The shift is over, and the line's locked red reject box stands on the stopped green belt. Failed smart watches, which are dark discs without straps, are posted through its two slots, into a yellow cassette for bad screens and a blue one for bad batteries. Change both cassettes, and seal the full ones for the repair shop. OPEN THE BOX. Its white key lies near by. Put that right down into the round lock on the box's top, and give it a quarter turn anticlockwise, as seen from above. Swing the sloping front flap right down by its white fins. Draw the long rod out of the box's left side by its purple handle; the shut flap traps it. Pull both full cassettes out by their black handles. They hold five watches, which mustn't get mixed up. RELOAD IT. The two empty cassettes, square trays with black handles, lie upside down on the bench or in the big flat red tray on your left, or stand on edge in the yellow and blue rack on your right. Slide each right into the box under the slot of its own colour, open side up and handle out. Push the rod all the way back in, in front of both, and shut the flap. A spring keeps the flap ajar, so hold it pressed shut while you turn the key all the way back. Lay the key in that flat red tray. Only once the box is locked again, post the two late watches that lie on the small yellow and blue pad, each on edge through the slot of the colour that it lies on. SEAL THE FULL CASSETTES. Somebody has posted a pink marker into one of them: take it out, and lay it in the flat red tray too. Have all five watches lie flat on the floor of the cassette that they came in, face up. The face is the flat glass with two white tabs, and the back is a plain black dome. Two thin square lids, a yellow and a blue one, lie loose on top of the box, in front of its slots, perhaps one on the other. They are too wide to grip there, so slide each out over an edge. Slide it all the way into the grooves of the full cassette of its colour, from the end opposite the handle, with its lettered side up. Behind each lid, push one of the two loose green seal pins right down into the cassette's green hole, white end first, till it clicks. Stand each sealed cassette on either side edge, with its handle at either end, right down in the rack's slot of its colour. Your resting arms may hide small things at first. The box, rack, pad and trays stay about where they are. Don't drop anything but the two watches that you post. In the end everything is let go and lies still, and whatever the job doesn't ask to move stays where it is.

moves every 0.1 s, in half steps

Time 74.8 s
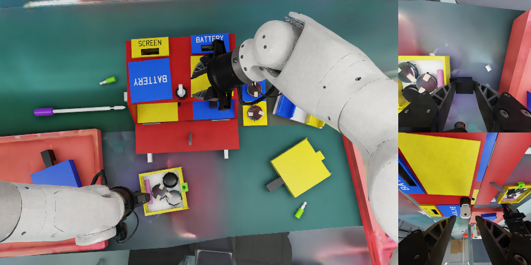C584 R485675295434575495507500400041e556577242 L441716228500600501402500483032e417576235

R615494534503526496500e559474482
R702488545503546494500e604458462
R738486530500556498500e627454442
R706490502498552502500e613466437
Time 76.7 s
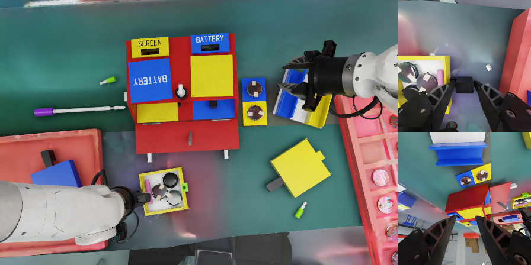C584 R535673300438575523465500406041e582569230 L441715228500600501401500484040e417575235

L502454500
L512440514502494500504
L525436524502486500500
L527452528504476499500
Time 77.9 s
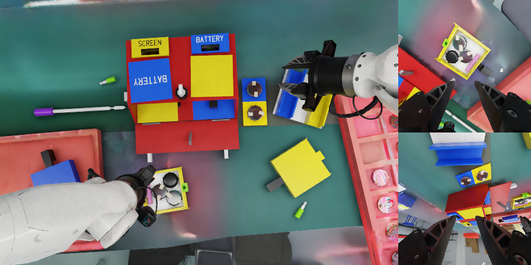C584 R535673300438575523465500406041e582569230 L452695239499599510430507429043e408567224

L522486519505464495500
L521488523507462495500
L523488525507462495500
L523490523507464495500
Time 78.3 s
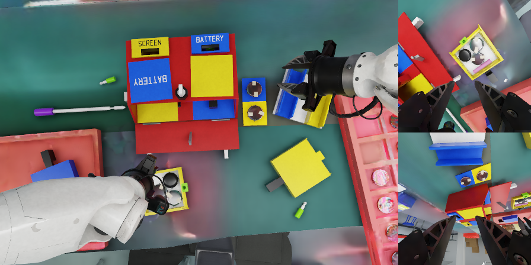C584 R535673300438575523465500406041e582569230 L456693243499599514453512413043e404572224

L523490523507464495500
L523492523505462493500
L523492525505462493500
L521492525507464493500
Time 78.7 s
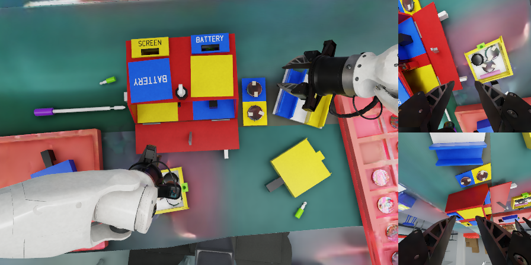C584 R535673300438575523465500406041e582569230 L461691248499598518479517404043e401579225

L523494523507464493500e498530512
L523494523505462493500e504528515
L523494527507464493500
L523496525507464491500
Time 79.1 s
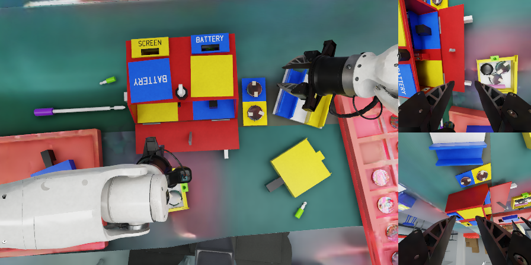C584 R535673300438575523465500406041e582569230 L466689253499597522507522403043e401586228

L521498523505464491500e514514516
L521496525505464493500e525500522
L523496527507464493500
L523498527507464491500
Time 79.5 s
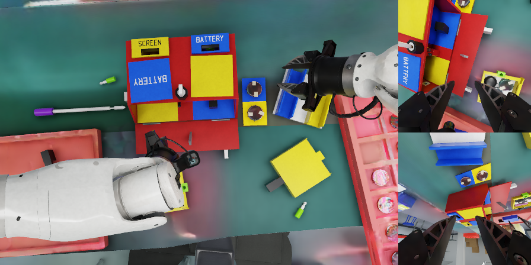C584 R535673300438575523465500406041e582569230 L471689257499597526535525410043e405587232

L523500525508464489500e534484521
L523500527508464489500e536480521
L518498529507464491500
L521500527505464491500
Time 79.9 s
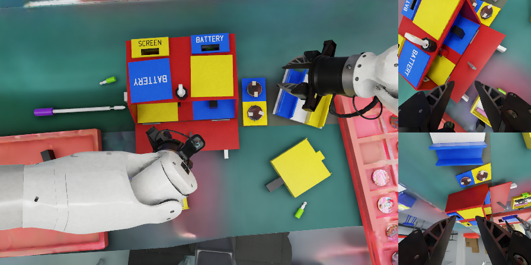C584 R535673300438575523465500406041e582569230 L475689262499595530560525424043e411586235

L523500525506466489500
L523502525508464489500
L523504525506464489500
L523504523506466489500
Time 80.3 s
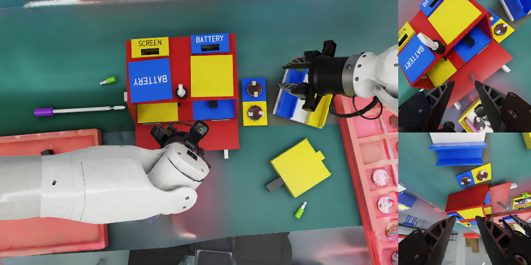C584 R535673300438575523465500406041e582569230 L480689267499594534579522443043e415589238

L523504527508464487500
L521504521506468487500e507532509
L518504519503474490500e505532507
L514506514503478492500
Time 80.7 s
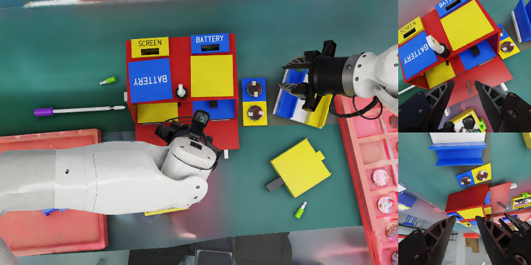C584 R535673300438575523465500406041e582569230 L484689271499593538591517463043e417593240

L507504509503488494500
L505504507501490496500
L509502509503486494500
L511502512503484492500
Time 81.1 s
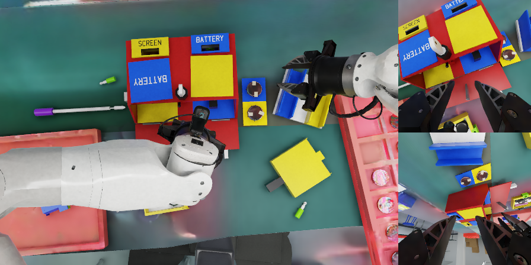C584 R535673300438575523465500406041e582569230 L486690273499592539595513472043e418595241

L511504510503484494500
L507504509503488496500
L505502505
hold
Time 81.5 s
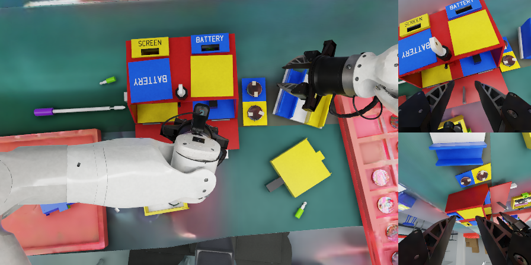C584 R535673300438575523465500406041e582569230 L487690274498591541597511478043e419597242

hold
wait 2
L509506509501484492500
L518508519504470486500
L521510523506466485500
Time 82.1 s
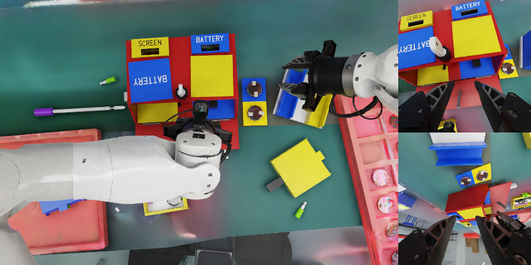C584 R535673300438575523465500406041e582569230 L489691277499591542600505492043e421599243

L523510523506466485500
L523516525503480492500
L523520525
L521518523
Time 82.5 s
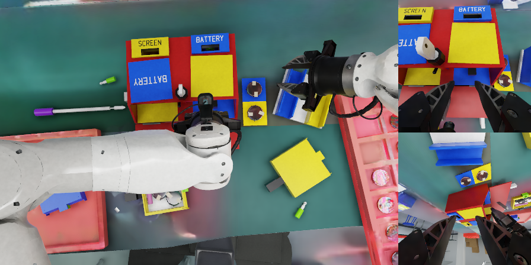C584 R535673300438575523465500406041e582569230 L494695282498590544600500504043e426603244

L518514519
L514510516
L509506511
L507506509
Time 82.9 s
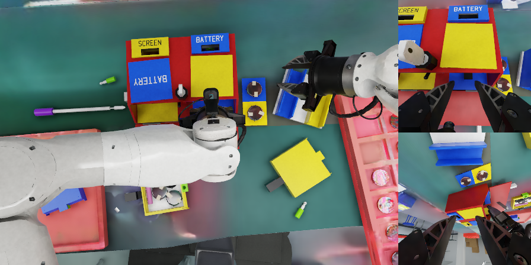C584 R535673300438575523465500406041e582569230 L497696284498590544600500504043e429605245

L509508507
L509510507
L509510509
L507508509
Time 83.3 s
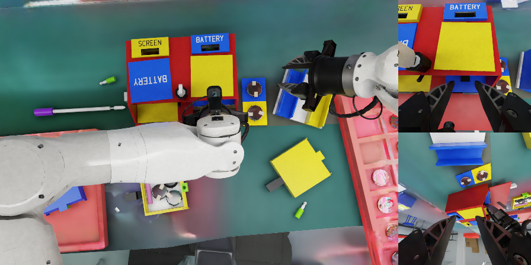C584 R535673300438575523465500406041e582569230 L498698286498590544600500504043e431606246

L503504504
hold
hold
hold
L499514506500500498492
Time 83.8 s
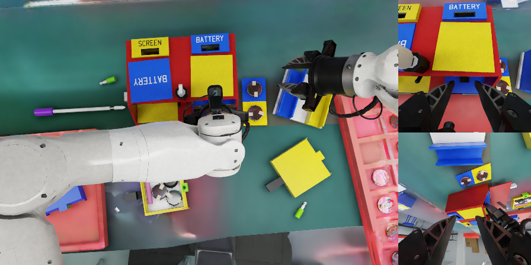C584 R535673300438575523465500406041e582569230 L499699286499590544600500504042e432607246

L500524512500502498492
L497520510500500500495
L497516510
L499516510
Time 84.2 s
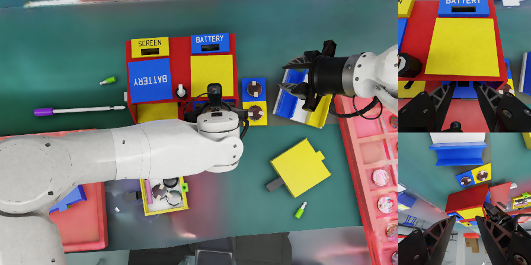C584 R535673300438575523465500406041e582569230 L499703288499590544600499504036e432609246

L497518508
L499514506
L497514506
L499514508
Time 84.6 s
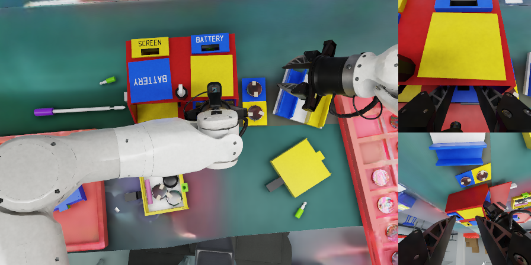C584 R535673300438575523465500406041e582569230 L499705290499590544600499504036e433610246

L497514508
L499510504
L498504502500500502472
L500502500500502502472
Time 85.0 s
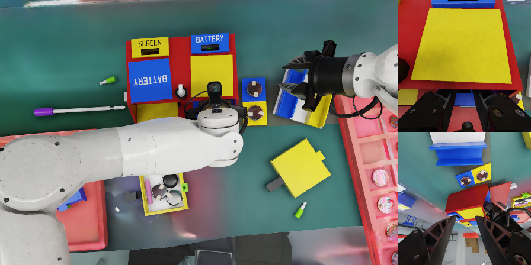C584 R535673300438575523465500406041e582569230 L499707290499590544600499504023e434611246

L498500502502500500485
L500500500502500500487
L500500500500500500487
L498500500500500500487
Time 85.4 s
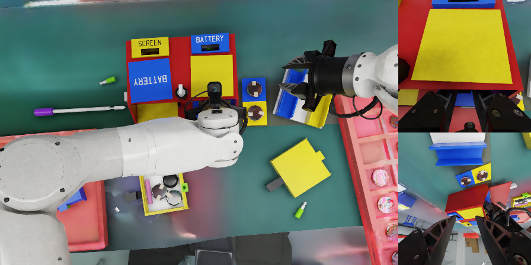C584 R535673300438575523465500406041e582569230 L499707291499590544600499504022e434611246

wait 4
L500498488
L501494474
L501494460
L502494454
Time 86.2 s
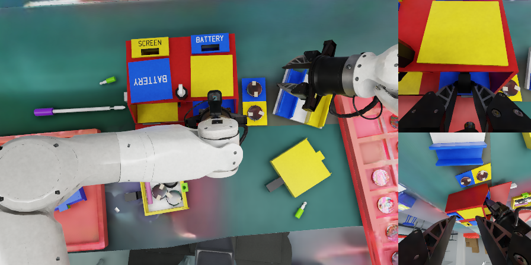C584 R535673300438575523465500406041e582569230 L499707284499590544600499504022e433611246

L502496452
L504496454
L503500464e492512497
L502502472e494514497
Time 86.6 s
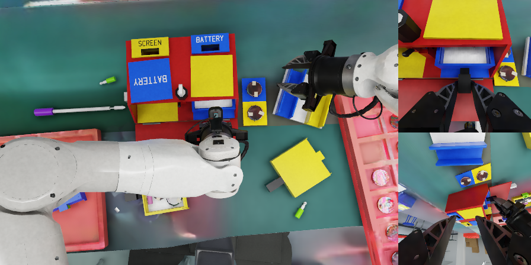C584 R535673300438575523465500406041e582569230 L499707276499590544600500504022e432612245

L502502484500500500522
L503498496500500500522
L500498500500500500517
hold
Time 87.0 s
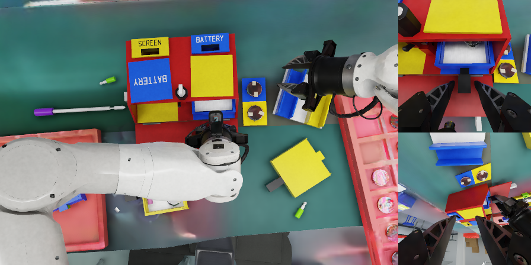C584 R535673300438575523465500406041e582569230 L499707274499590544600500504042e431612245

hold
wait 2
L501480492
L500460482
L504460482495514505500
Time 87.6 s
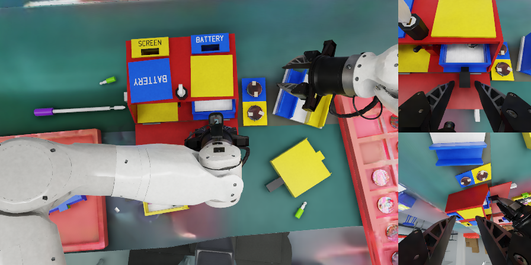C584 R535673300438575523465500406041e582569230 L499702272499590543600501502043e431610245

L502470488490528511500
L500482498490532513500
L502490502490532513500
L499494504490532513500
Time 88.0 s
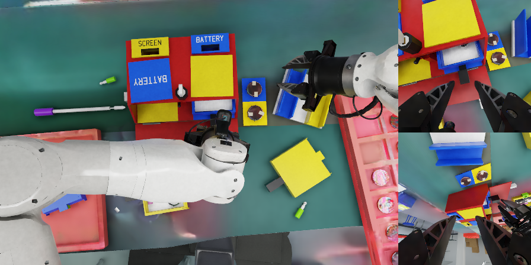C584 R535673300438575523465500406041e582569230 L499699271499593537597509478043e430605246

L500494502490532511500
L500494502490532511500
L499494504490532511500
L501494504490532511500
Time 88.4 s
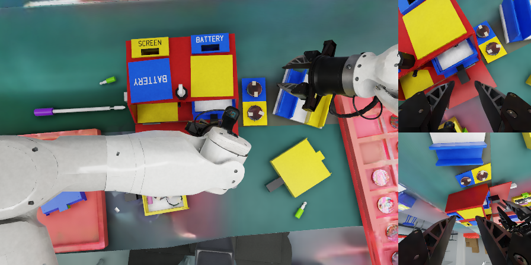C584 R535673300438575523465500406041e582569230 L499698271500596529588514455043e431601246

L501494506490534511500
L501494506491534509500
L499496508491532509500
L499496506489534509500
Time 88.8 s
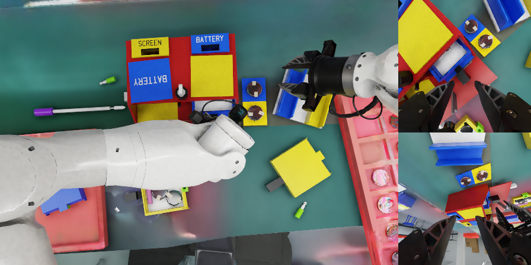C584 R535673300438575523465500406041e582569230 L499697272500598522573515433043e432598246

L499496506489534507500e500498500
L499498508491534507500e502496500
L501498508491532505500
L499500508491534505500
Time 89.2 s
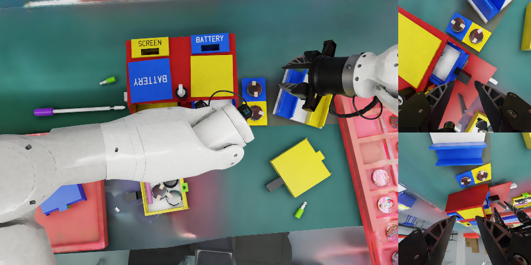C584 R535673300438575523465500406041e582569230 L499696273500599515552513416043e433597246

L501500506489534505500
L499504504487532504500e522470503
L499504506490534503500e530458502
L494502511492534503500
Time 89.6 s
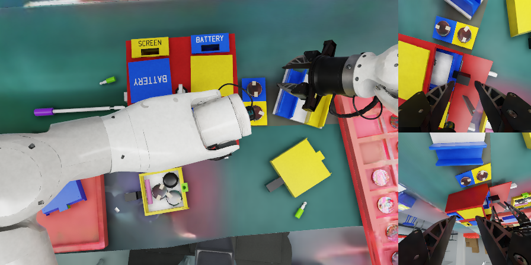C584 R535673300438575523465500406041e582569230 L499697274501600507528506404043e436593246

L495504507492534503500
L499504506492530503500
L497504504494526503500e545456498
L497502506496518501500e541456495
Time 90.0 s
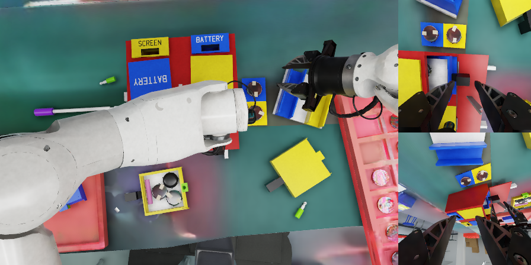C584 R535673300438575523465500406041e582569230 L499698274501600501508501400043e441588246

L495500505498512502500
L497500504
hold
hold
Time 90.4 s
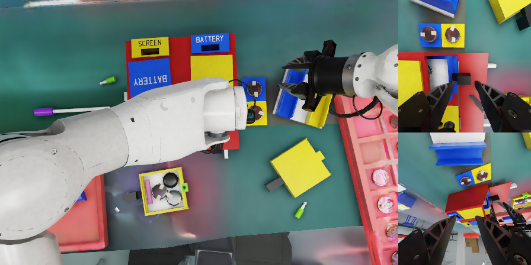C584 R535673300438575523465500406041e582569230 L499698275500600500504500400043e444585246

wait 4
L500512502
L500522502
L498518500
L500516500e520494499
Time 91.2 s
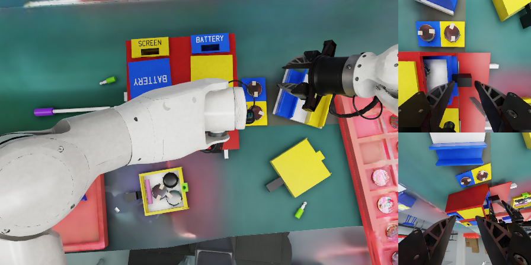C584 R535673300438575523465500406041e582569230 L499701275500600500504500400043e445587246

L500518500e524492499
L497512504
L497512504
L500514500
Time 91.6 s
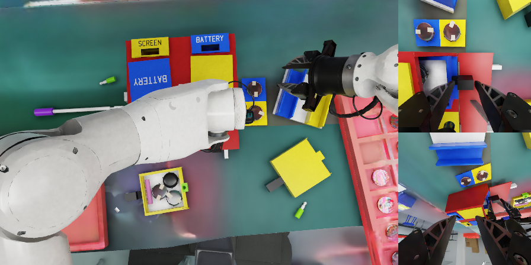C584 R535673300438575523465500406041e582569230 L499703275500600500504500400043e448586246

L500518498
L500516500e518500500
L500510500e518494498
L498502502502498502474
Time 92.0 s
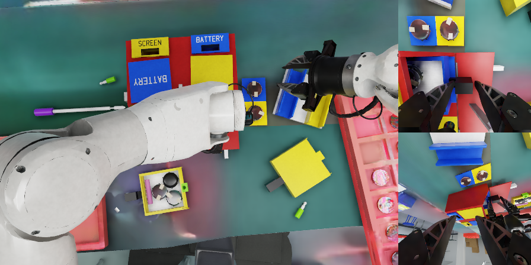C584 R535673300438575523465500406041e582569230 L499706275500600500504500400038e450587246

L500500502502498500474
L500500498500500500485
L500500498500500500486
L500500500500500500486
L500500500500500500486
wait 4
L501496474
